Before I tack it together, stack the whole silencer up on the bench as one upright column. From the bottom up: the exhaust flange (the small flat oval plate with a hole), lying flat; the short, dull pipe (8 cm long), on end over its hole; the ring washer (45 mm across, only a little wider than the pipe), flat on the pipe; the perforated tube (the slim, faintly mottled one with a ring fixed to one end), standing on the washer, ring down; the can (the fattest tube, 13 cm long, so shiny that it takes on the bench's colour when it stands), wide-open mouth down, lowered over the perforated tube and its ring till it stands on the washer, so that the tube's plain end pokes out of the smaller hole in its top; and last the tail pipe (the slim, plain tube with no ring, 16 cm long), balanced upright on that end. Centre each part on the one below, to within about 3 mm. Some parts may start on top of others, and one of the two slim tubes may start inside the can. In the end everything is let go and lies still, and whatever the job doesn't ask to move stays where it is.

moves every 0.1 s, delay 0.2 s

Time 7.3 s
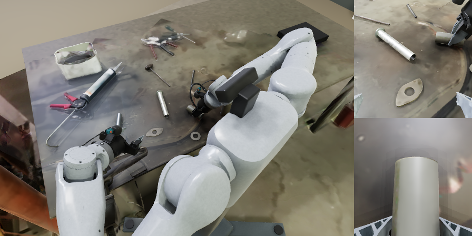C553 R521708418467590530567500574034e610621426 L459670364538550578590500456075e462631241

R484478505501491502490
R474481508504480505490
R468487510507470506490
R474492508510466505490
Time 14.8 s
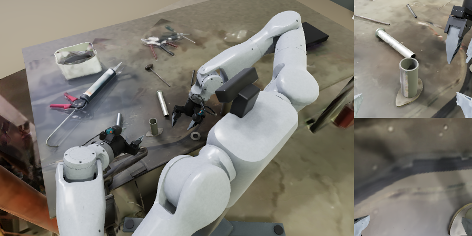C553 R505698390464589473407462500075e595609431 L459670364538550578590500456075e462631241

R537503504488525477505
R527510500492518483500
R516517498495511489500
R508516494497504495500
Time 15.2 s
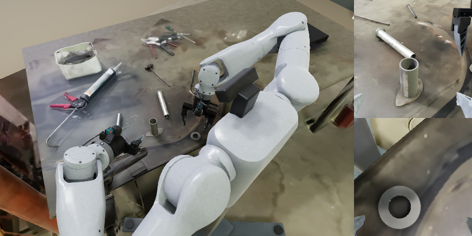C553 R519700390482593467407495536081e598610430 L459670364538550578590500456075e462631241

R502513495
R500507497
R500503498
hold
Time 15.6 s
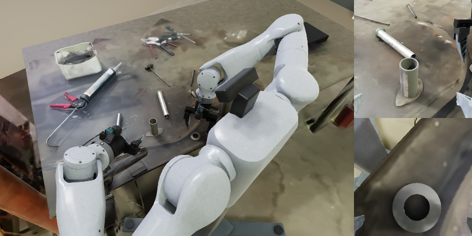C553 R521705389485593465408500540081e597611431 L459670364538550578590500456075e462631241

hold
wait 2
R499504499
R497508497
R497509496
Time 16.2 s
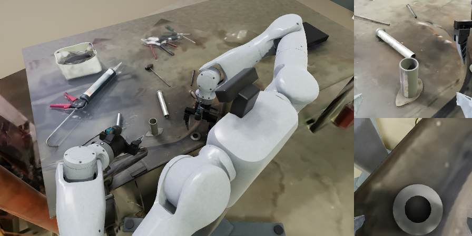C553 R520706388485593466408500540081e596612431 L459670364538550578590500456075e462631241

R499509496
R499506497500500499484
R500505498500500499484
R500503499500500500460
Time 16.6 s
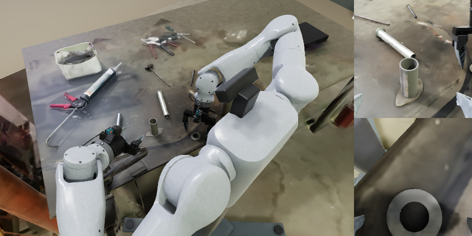C553 R519709387485593466408500540076e594613432 L459670364538550578590500456075e462631241

R500501499500500500466
R501501499500500500479
R501501499500500500489
R501501499500500500489
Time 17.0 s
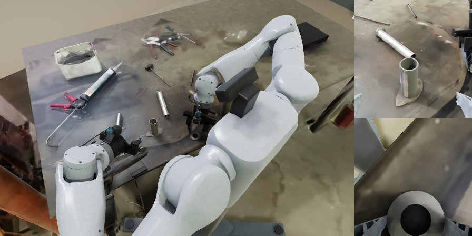C553 R519710387485593466408499540045e593613432 L459670364538550578590500456075e462631241

R501501500500500500489
R501500500
R501496500
R501492500
R489483500499507501490
R478476501498513503490
R462471502498522505490
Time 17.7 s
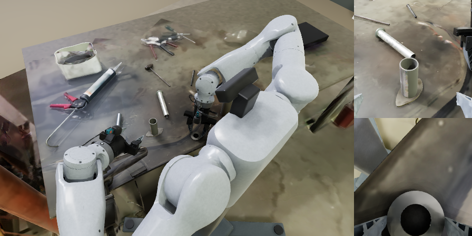C553 R518707386484593465410501543045e594613432 L459670364538550578590500456075e462631241

R451469502498530505490
R448468501499534504490
R449467500499535502490
R451468500499535500490
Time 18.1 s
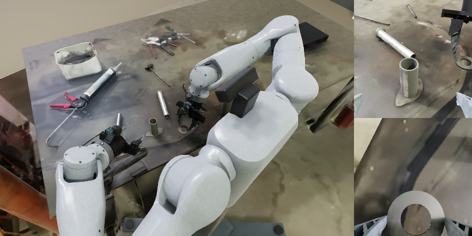C553 R500695389466590475437497577045e591614432 L459670364538550578590500456075e462631241

R450469501500535498490e449491504
R451473504500536496490e438474500
R448474510502539494490e429463495
R460487510502531494490e441471493
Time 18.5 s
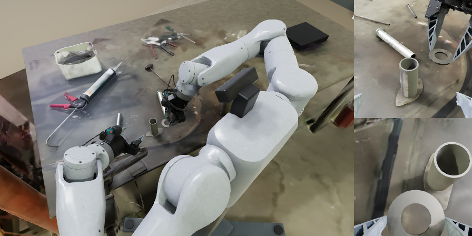C553 R484686389459590488475501597045e578615433 L459670364538550578590500456075e462631241

R472500507503521495490e455481492
R486505501503506499490
R496507499
R499504500
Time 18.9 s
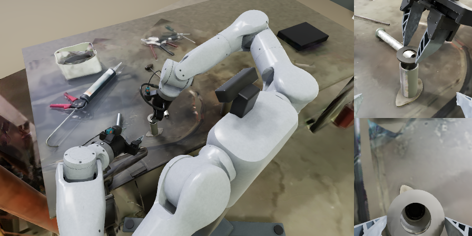C553 R473684392463593502504499600045e563609432 L459670364538550578590500456075e462631241

hold
hold
hold
R499500500
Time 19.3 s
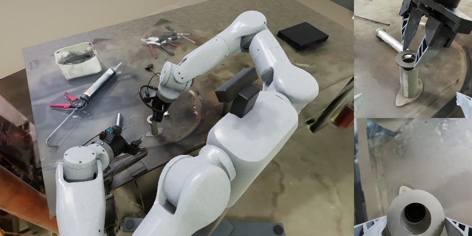C553 R473685392462593503504499600045e562609431 L459670364538550578590500456075e462631241

R500501500
R500504500
R500507500
R501507500
R501505500
R500502500
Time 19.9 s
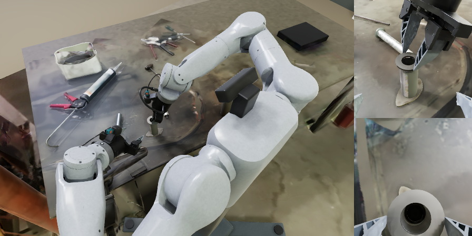C553 R473687392462593503504499600045e562610431 L459670364538550578590500456075e462631241

Re499495499
Re499495499
hold
hold
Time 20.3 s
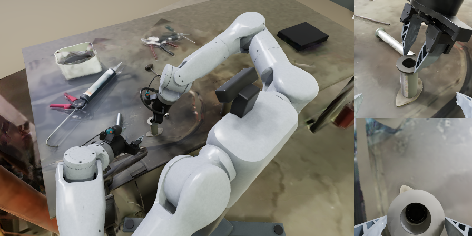C553 R473688392462593502504499600045e562610431 L459670364538550578590500456075e462631241

hold
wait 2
R500500500500500500521
R500500500500500500521
R500495501499501500516
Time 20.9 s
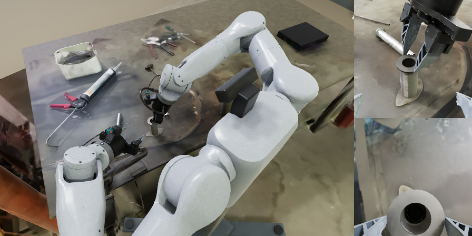C553 R473688392462593502504499600050e562609431 L459670364538550578590500456075e462631241

R500490503499502500500
R497481517495514500500
R494476528491525500500
R492485544491537501500
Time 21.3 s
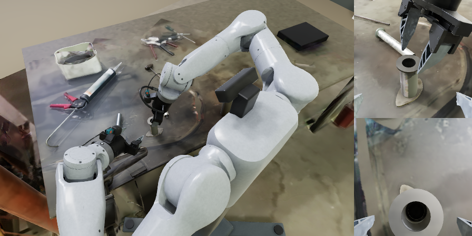C553 R473685393464593501512504599065e563608431 L459670364538550578590500456075e462631241

R494498551492545500500
R504515554495546496500
R510525553497543493500
R516530551497538489500
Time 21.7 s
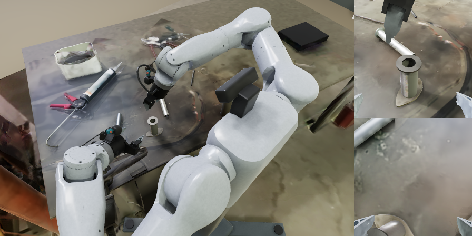C553 R472683413468594512566513574065e564607432 L459670364538550578590500456075e462631241

R519529551496534487500
R514529540497524490496e490522499
R509530528498515493500e491526499
R505526512498507496500
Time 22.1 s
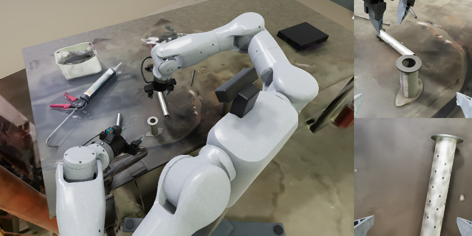C553 R478694433490598518594503535064e561612431 L459670364538550578590500456075e462631241

R502518505
R500509500
R501504500
hold
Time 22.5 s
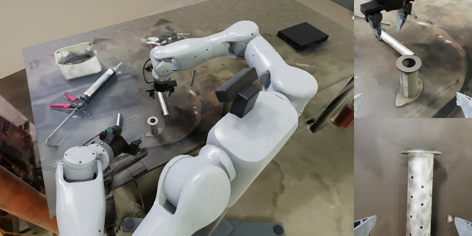C553 R479701436495598517596500529062e559618431 L459670364538550578590500456075e462631241

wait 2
R501509502
R501516504500502500500
R502519504
R501517503
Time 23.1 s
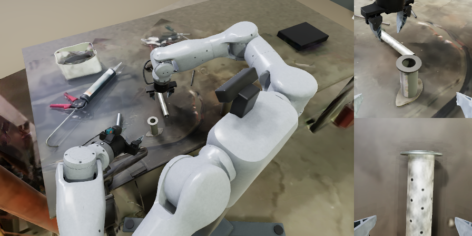C553 R479704437495598517596500528062e558619431 L459670364538550578590500456075e462631241

R501512501500500500481e501515499
R501507500500500499481e502515499
R501504499499501500460
R500502500499500500466
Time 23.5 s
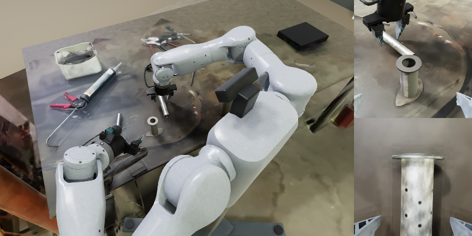C553 R479709438495598517596500527045e558623430 L459670364538550578590500456075e462631241

R500500500500500500479
R500500501500500500489
R500500500500500500489
R500500500500500500489
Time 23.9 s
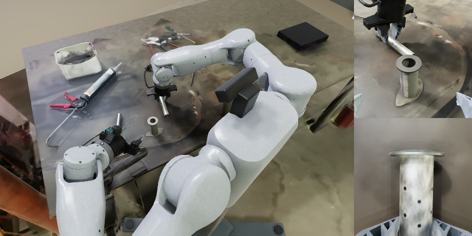C553 R479709438495598517596500527023e559624430 L459670364538550578590500456075e462631241

R500496500
R500492500
R499483498500497502490
R499475498500493503490
R499473494500483507490
R499474491500475510490
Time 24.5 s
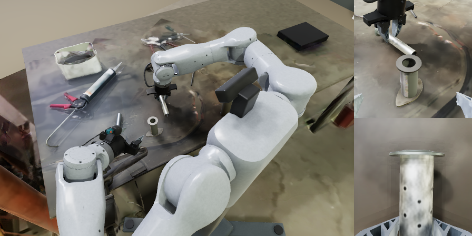C553 R479704437493598516595501532023e562622431 L459670364538550578590500456075e462631241

R500477489502470512490
R500479490504468513490
R501481488506467512490
R502482489507468512490
